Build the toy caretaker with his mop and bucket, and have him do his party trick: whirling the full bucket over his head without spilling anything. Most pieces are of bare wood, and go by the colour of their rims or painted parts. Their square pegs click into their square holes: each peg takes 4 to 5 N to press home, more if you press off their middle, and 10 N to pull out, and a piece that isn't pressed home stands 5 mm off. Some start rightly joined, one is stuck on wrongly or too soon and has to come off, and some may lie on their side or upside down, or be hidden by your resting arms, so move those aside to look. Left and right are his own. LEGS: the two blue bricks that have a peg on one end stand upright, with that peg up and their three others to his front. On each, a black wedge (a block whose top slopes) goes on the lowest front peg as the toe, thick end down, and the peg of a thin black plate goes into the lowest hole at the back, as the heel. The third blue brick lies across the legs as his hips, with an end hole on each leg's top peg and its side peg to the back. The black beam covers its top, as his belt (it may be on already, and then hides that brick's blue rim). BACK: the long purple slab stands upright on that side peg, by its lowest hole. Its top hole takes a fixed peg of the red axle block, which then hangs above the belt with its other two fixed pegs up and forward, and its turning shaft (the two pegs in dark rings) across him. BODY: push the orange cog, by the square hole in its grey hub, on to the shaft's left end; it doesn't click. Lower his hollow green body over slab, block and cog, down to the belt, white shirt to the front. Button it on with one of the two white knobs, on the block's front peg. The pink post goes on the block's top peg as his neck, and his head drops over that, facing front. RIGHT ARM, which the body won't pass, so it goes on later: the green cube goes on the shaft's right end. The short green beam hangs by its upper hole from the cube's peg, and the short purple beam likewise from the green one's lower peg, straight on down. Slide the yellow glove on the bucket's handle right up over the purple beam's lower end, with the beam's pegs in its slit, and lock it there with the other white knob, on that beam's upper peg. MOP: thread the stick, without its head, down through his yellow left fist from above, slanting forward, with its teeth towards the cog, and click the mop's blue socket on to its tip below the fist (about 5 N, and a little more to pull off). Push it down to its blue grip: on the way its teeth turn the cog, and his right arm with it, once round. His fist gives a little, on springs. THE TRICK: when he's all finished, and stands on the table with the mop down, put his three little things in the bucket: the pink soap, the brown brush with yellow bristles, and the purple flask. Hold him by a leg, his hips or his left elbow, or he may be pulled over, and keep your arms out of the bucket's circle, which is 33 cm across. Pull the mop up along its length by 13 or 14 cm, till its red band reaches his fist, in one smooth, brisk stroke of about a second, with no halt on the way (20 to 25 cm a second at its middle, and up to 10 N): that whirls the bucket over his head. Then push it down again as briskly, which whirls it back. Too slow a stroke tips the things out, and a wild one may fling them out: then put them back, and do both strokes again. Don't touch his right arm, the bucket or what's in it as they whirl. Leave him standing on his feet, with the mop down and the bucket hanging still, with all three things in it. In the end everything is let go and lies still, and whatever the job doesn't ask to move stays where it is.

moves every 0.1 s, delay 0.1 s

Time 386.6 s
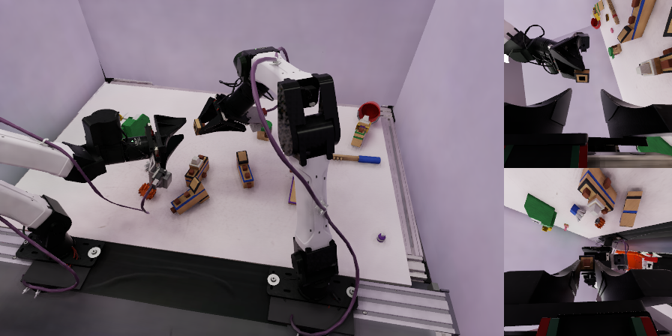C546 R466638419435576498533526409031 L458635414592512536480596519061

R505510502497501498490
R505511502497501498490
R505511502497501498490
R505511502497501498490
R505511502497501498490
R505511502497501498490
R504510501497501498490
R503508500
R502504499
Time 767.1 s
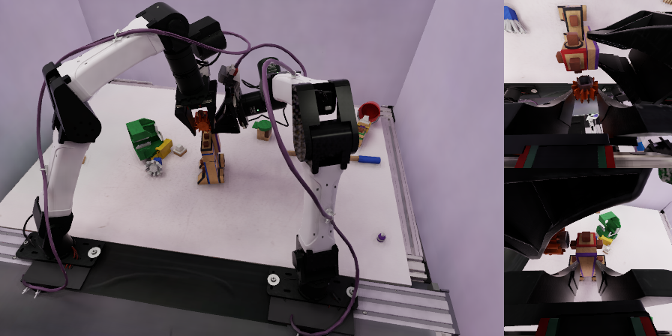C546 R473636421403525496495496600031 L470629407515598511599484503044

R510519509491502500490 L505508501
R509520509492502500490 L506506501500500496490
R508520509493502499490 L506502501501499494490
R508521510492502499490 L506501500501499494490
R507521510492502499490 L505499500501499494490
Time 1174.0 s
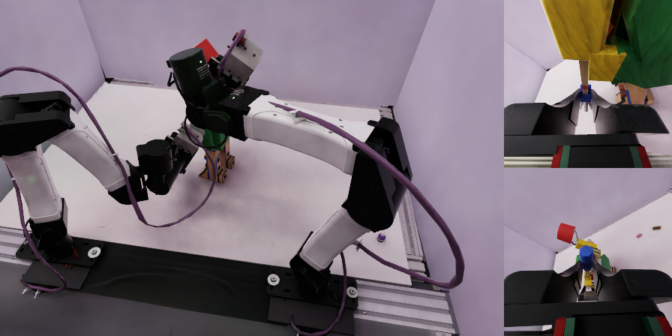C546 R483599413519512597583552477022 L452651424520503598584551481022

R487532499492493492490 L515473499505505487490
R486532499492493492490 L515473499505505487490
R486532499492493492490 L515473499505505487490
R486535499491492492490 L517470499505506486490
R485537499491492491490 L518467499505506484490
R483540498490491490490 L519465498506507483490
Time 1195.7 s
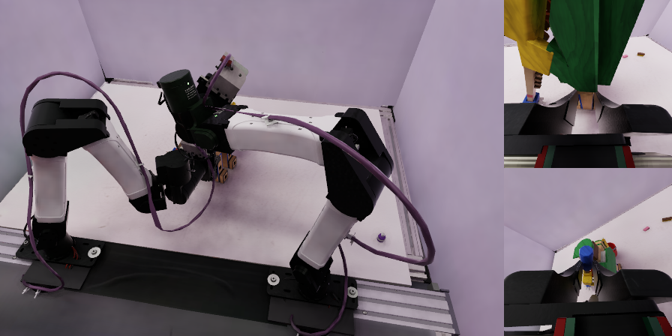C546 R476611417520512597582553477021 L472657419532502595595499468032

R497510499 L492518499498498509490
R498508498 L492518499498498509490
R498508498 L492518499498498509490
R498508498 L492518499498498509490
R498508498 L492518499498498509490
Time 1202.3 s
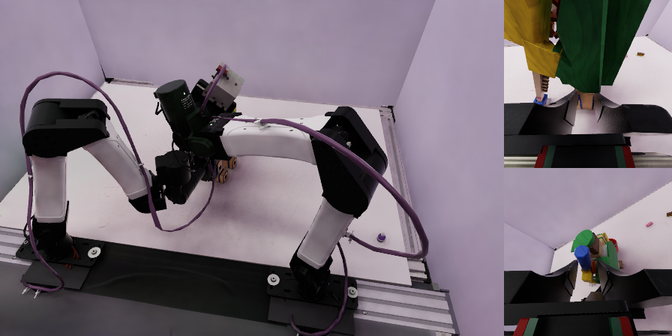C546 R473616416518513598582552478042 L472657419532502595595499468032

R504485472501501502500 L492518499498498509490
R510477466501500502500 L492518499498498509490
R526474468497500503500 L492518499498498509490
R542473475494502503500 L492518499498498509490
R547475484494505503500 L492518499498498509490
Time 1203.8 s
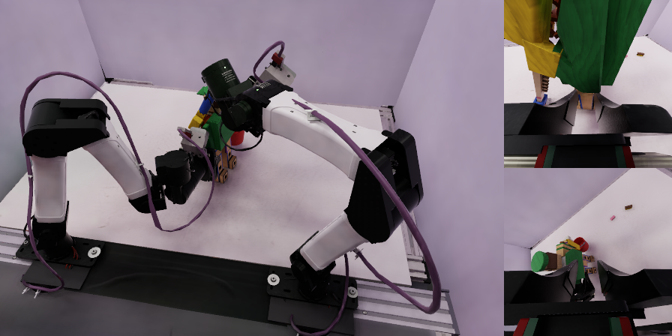C546 R504621414530545584575543450042 L472657419532502595595499468032

R525505524493508504500 L492518499498498509490
R523502524494507504500 L492518499498498509490
R524504526494508504500 L492518499498498509490
R523505527494508503500 L492518499498498509490
R521502526496508503500 L492518499498498509490
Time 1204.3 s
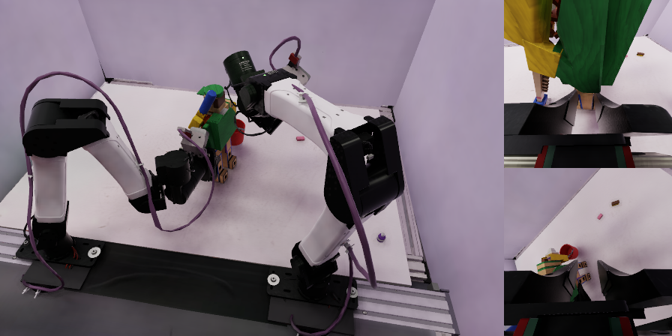C546 R513629422536558573568537437042 L472657419532502595595499468032

R522505529495508502500 L492518499498498509490
R522506529495509502500 L492518499498498509490
R521503529496509502500 L492518499498498509490
R522506530496509502500 L492518499498498509490
R522508530495509502500 L492518499498498509490
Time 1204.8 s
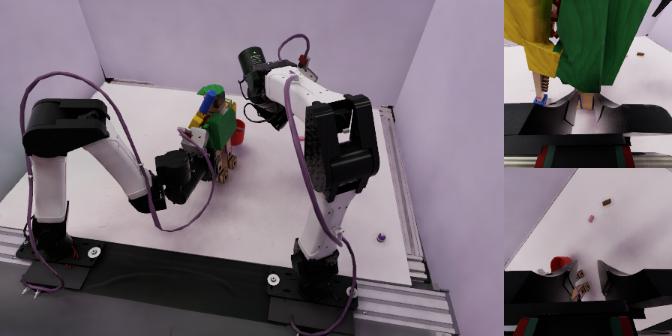C546 R520637431542566562562529427042 L472657419532502595595499468032

R521506528496509501500 L492518499498498509490
R521509530496510501500 L492518499498498509490
R521511530496510501500 L492518499498498509490
R520509529497510501500 L492518499498498509490
R521512530496511501500 L492518499498498509490
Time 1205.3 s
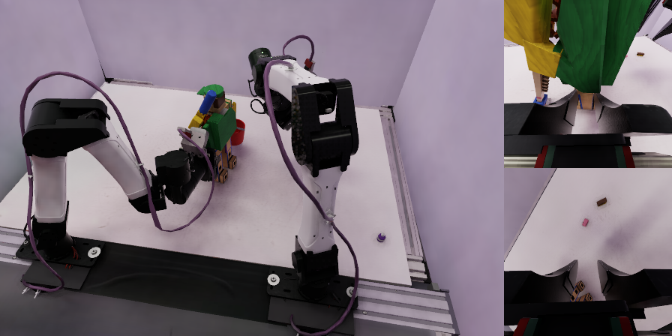C546 R526648442547574548553520418042 L472657419532502595595499468032

R521514529496511501500 L492518499498498509490
R519512528496510501500 L492517499498498509490
R520516528496510500500 L492518499498498509490
R520518527495510500500 L492518499498498509490
R519517527496510500500 L492518500498498509490
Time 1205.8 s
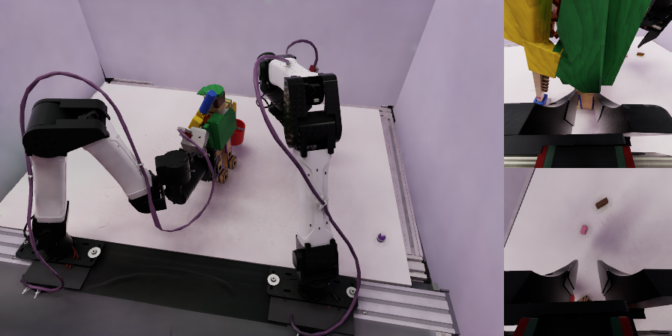C546 R531660453550579536545512411042 L472657419532502595595499468032

R517516523496509500500 L492518500498498509490
R516512517497508499500 L492518499498498509490
R514506513498506499500 L492517499498498509490
R512502511499506499500 L492518499498498509490
R512497509500505499500 L492518499498498509490
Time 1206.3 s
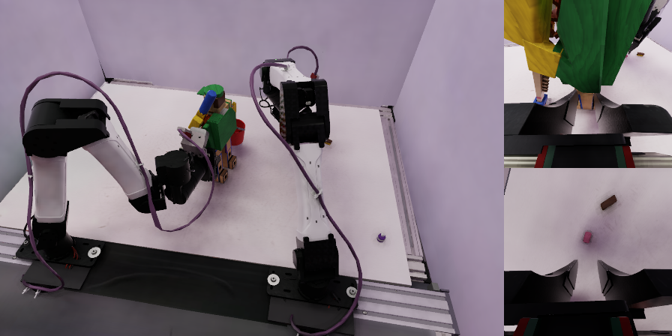C546 R534670459551582526539505408042 L472657419532502595595499468032

R512496508501505499500 L492518499498498509490
R512496507501504499500 L492518499498498509490
R511495507502504499500 L492518499498498509490
R511495509502504498500 L492518499498498509490
R511496508502504498500 L492518499498498509490
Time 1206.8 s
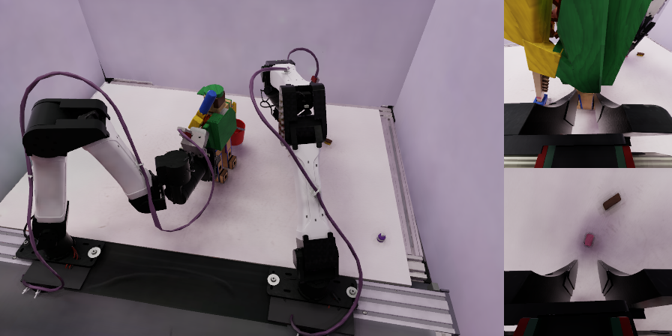C546 R535673461551583523537503407042 L472657419532502595595499468032

R511495509502504498500 L492517499498498509490
R511493506502503498500 L492518499498498509490
R511490505502503498500 L492518499498498509490
R511488504503503498500 L492518499498498509490
R510487504503503498500 L492518499498498509490
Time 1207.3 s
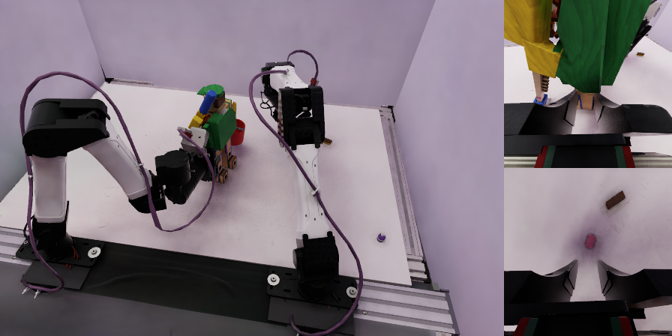C546 R535675462551583522536502407042 L472657419532502595595499468032

R510488504503503498500 L492518499498498509490
R510488504503503498500 L492518499498498509490
R510488505503503498500 L492517499498498509490
R510488505503503498500 L492518499498498509490
R510489504503503498500 L492517499498498509490
R508492502502502498500 L492517499498498509490
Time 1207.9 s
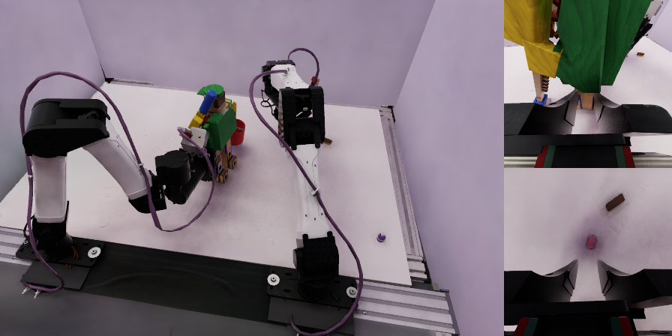C546 R535674463552583523535504407042 L472657419532502595595499468032

R508493501502502498500 L492518499498498509490
R507493502502502498500 L492518499498498509490
R507493502502502498500 L492517499498498509490
R507493502502502498500 L492518499498498509490
R507493502502502498500 L492518499498498509490
R508493501 L492518499498498509490
R507493501 L492518499498498509490
R506493501 L492518499498498509490
R505493501 L492518499498498509490
R504493501 L492517499498498509490
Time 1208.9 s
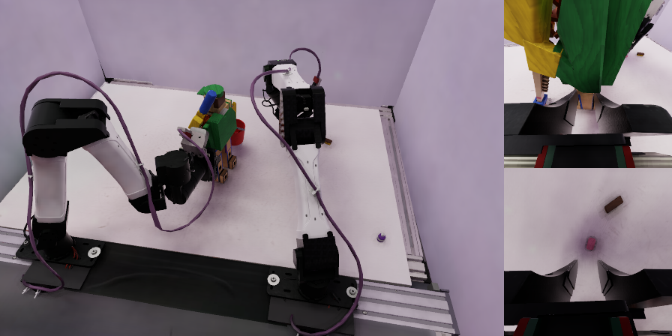C546 R536674463552583522534504406042 L472657419532502595595499468032

R504493501 L492518499498498509490
R504493501 L492518499498498509490
R504493501 L492518499498498509490
R504493501 L492518499498498509490
R504493501 L492518499498498509490
R510500501500499499493 L492518499498498509490
R515505500500499499493 L492518499498498509490
R518509500499498500495 L492518499498498509490
R515509499 L492518499498498509490
R509504503501497500500 L492518499498498509490
R503502506502496500500 L492518499498498509490
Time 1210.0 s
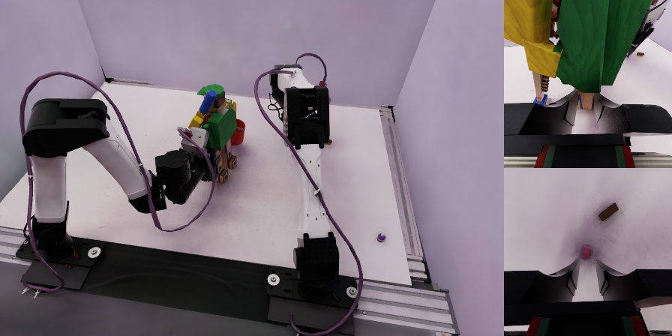C546 R542678462553583520532502405036 L472657419532502595595499468032

R501503505502496500500 L492518499498498509490
R502503505501496501500 L492518499498498509490
R502502503501497501500 L492518499498498509490
R503502503 L492518499498498509490
R503505503 L492517499498498509490
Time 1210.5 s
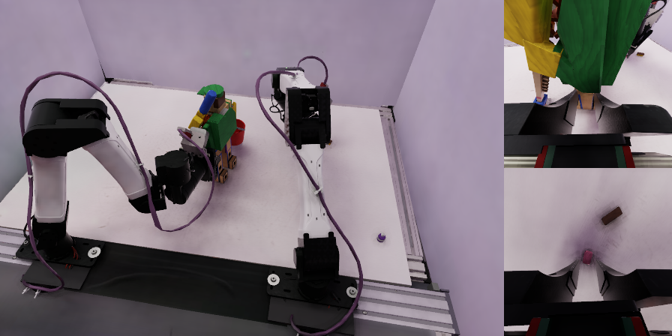C546 R543680463553582521533503406036 L472657419532502595595499468032

R502505502 L492518499498498509490
R500504501499497501500 L492518499498498509490
R499504500499497501500 L492518499498498509490
R498504500499497501500 L492517499498498509490
R498504500499497501500 L492518499498498509490
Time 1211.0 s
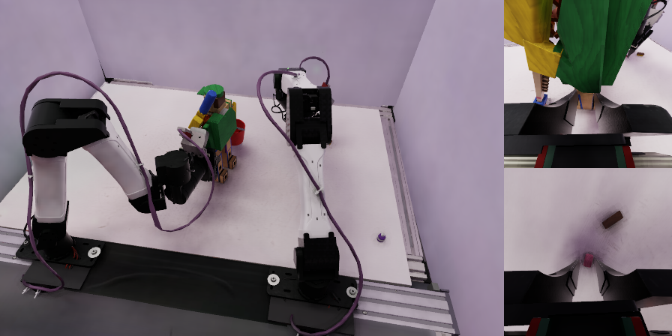C546 R544680464553582522533504406036 L472657419532502595595499468032

R498504500499497501500 L492518499498498509490
R498504499499497501500 L492518499498498509490
R498504499499497501500 L492518499498498509490
R498504499 L492517499498498509490
R498501500 L492518499498498509490
R498500500 L492518499498498509490
R498501500 L492518499498498509490
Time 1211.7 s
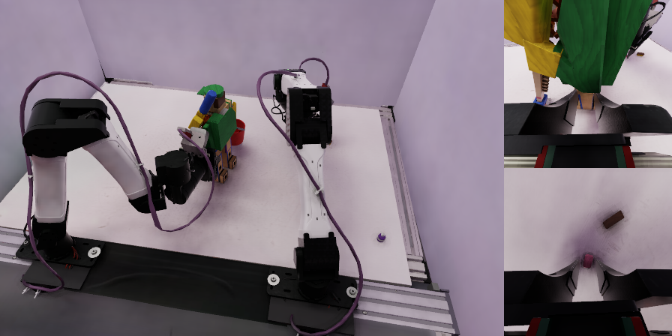C546 R544681464552582522535504406036 L472657419532502595595499468032

R498501500 L492518499498498509490
R498501500 L492518499498498509490
R498501500 L492517499498498509490
R498501500 L492517499498498509490
R498501500 L492518499498498509490
R498501500 L492518499498498509490
R498501499 L492518499498498509490
L492518499498498509490
L492518499498498509490
R499498500 L492518499498498509490
R499497500 L492518499498498509490
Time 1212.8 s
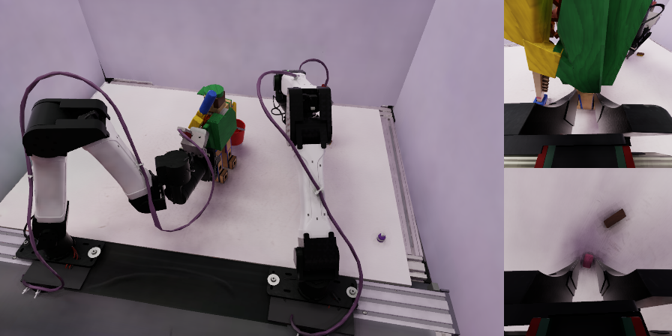C546 R544682464552583522536503407036 L472657419532502595595499468032

R499497500 L492518499498498509490
R500497500 L492518500498498509490
R499497500 L492518499498498509490
R499499500500500500492 L492518499498498509490
R499501500500500500492 L492518499498498509490
R499501500500500500482 L492518499498498509490
R499501500500500500487 L492518499498498509490
R500501500500500500491 L492518499498498509490
L492518499498498509490
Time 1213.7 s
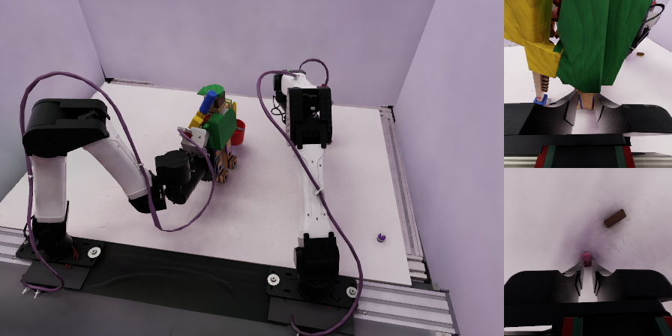C546 R544682464552583522536503407018 L472657419532502595595499468032

L492518499498498509490
L492518499498498509490
R500501500500500500490 L492517499498498509490
R500501500500500500490 L492518499498498509490
R500500500500500500491 L492518499498498509490
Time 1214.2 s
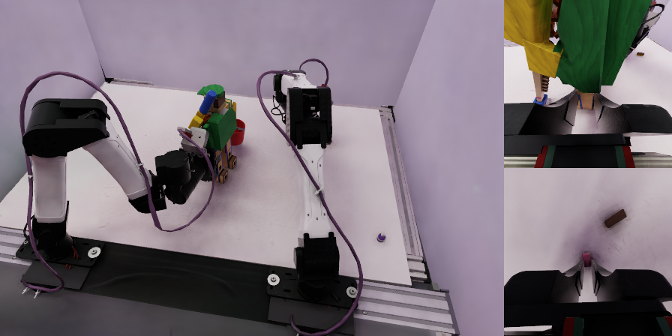C546 R544682464552583523536503407017 L472657419532502595595499468032

R500500500500500500491 L492518499498498509490
R499500499500500500491 L492518499498498509490
R499500499 L492517499498498509490
L492518499498498509490
L492518499498498509490
L492518499498498509490
L492518499498498509490
L492518499498498509490
L492518499498498509490
L492517499498498509490
L492517499498498509490
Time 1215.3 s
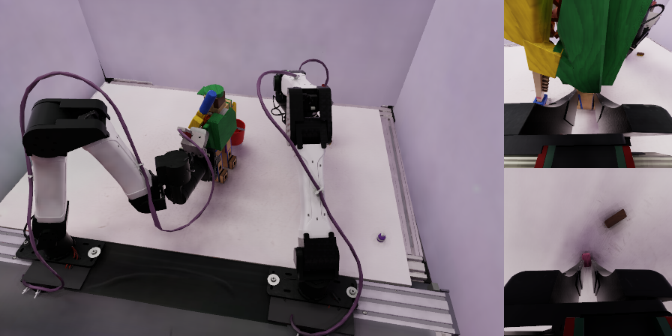C546 R544682464552582523536504407017 L472657419532502595595499468032

L492518499498498509490
R496490496501500503490 L492518499498498509490
R492480493503500506490 L492518500498498509490
R483467489505499512490 L492518499498498509490
R475454488507498518490 L492518499498498509490
R472449493509499520490 L492518499498498509490
R471450496509500520490 L492518499498498509490
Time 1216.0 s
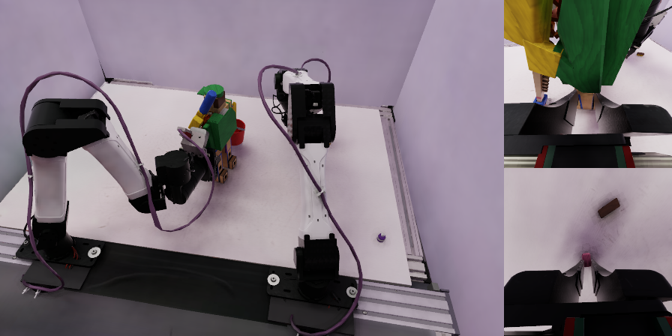C546 R539675460541588525537509408017 L472657419532502595595499468032

R473460495507500519490 L492518499498498509490
R473471491504500519490 L492518499498498509490
R472476490502500519490 L492518499498498509490
R472474491502500519490 L492518499498498509490
R471471493503500519490 L492518499498498509490
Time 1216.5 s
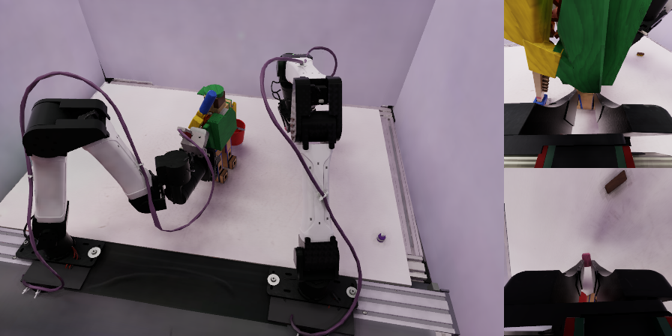C546 R530666457523593529535521408017 L472657419532502595595499468032

R471469493503500519490 L492518499498498509490
R470470493502500519490 L492517499498498509490
R469472493501500520490 L492518499498498509490
R468473494501500520490 L492518499498498509490
R466472495501500520490 L492518499498498509490
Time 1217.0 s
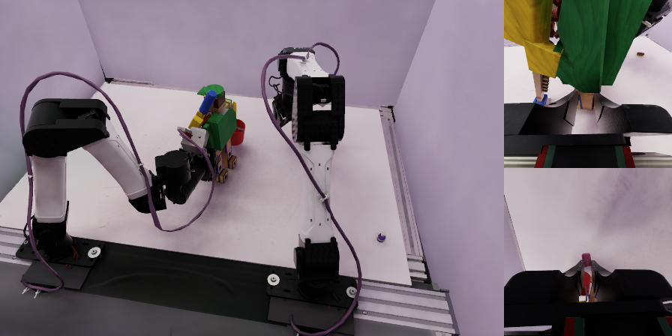C546 R522661455506596529531526408016 L472657419532502595595499468032

R465470497502500520490 L492518499498498509490
R464468498502500520490 L492518499498498509490
R464468499502500520490 L492518499498498509490
R462467499502500520490 L492518499498498509490
R460469500501499519490 L492518499498498509490
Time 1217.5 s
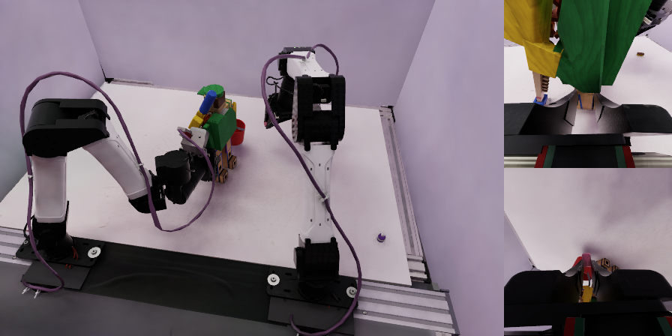C546 R512659452486596525524527407016 L472657419532502595595499468032

R461470501501499518490 L492517499498498509490
R464473502501499517490 L492517499498498509490
R469478502500499515490 L492518499498498509490
R475483501499500512490 L492518499498498509490
R478486502499500510490 L492518499498498509490
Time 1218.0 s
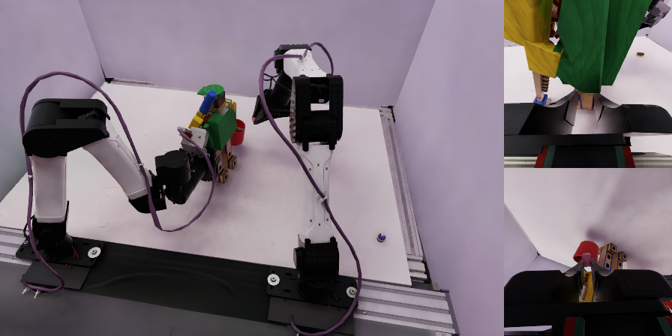C546 R503654451471593523520530407016 L472657419532502595595499468032

R479489503499500509490 L492517499498498509490
R479492503498499508490 L492518499498498509490
R479493503498499508490 L492518499498498509490
R479495503498499508490 L492518499498498509490
R482497502498499507490 L492518499498498509490
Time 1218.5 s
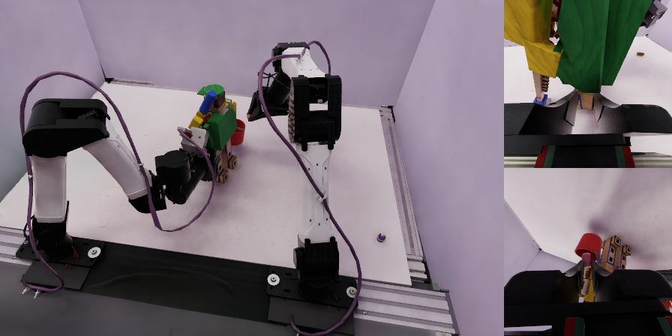C546 R500653451466591523518530406016 L472657419532502595595499468032

R486497503498500506490 L492518499498498509490
R488497503498500505490 L492518499498498509490
R490497503499500504490 L492518499498498509490
R490496503499500504490 L492518499498498509490
R490496504500499504490 L492518499498498509490
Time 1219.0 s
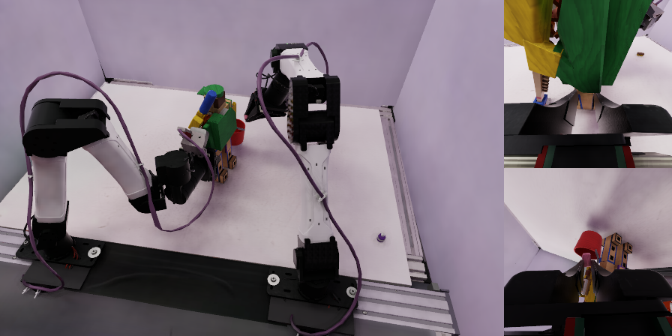C546 R498653451464591521517529406016 L472657419532502595595499468032

R490496503500499504490 L492518499498498509490
R491496503500499503490 L492518499498498509490
R491496504500499503490 L492518499498498509490
R491496504500499503490 L492517499498498509490
R491496504500499503490 L492518499498498509490
R491496504500500503490 L492518499498498509490
R491496503500499503490 L492518499498498509490
R492497502500500503490 L492518499498498509490
R493497502 L492518499498498509490
R493497502 L492518499498498509490
R493497502 L492518499498498509490
R493497502 L492518499498498509490
R493497502 L492517499498498509490
R493497502 L492518499498498509490
R494497502 L492518499498498509490
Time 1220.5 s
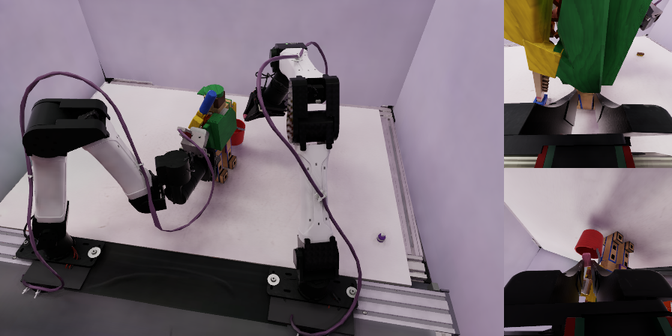C546 R497653451463591521517529406016 L472657419532502595595499468032

R495497502 L492518499498498509490
R496498503 L492518499498498509490
R497498502 L492518499498498509490
R497499501 L492518499498498509490
R497499501 L492518499498498509490
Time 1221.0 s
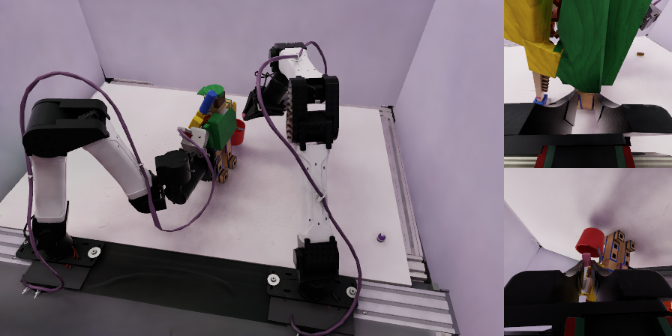C546 R496652452462590521517529406016 L472657419532502595595499468032

R494501503499499502490 L492518499498498509490
R490504505 L492518499498498509490
R485508506499498503490 L492518499498498509490
R483511505498498503490 L492518500498498509490
R486508504499499503490 L492518499498498509490
R488506506 L492518499498498509490
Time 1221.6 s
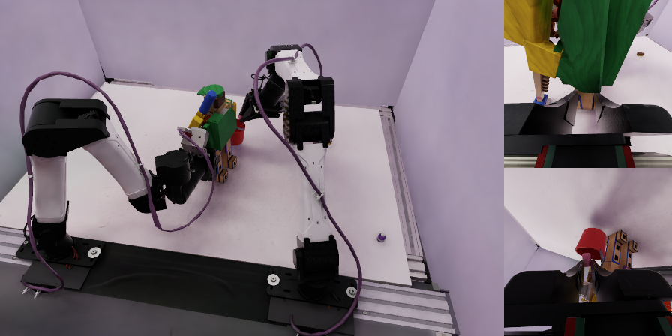C546 R492656453460590518518527406016 L472657419532502595595499468032

R490505506 L492518499498498509490
R491506507 L492518499498498509490
R491508506500499502490 L492517499498498509490
R493509505 L492518499498498509490
R494509504 L492518499498498509490
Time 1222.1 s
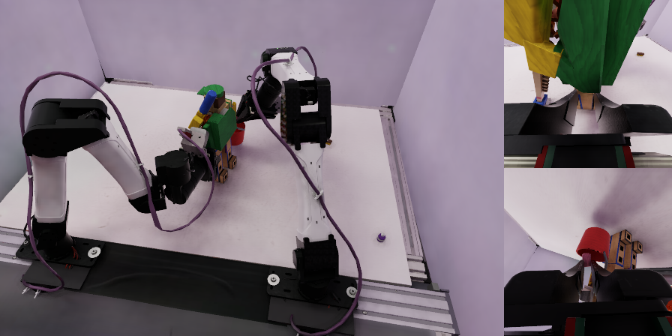C546 R490658454459589518518527406016 L472657419532502595595499468032

R494506504 L492518499498498509490
R493504504 L492518499498498509490
R493503504 L492518499498498509490
R494503503 L492518499498498509490
R496504502 L492518499498498509490
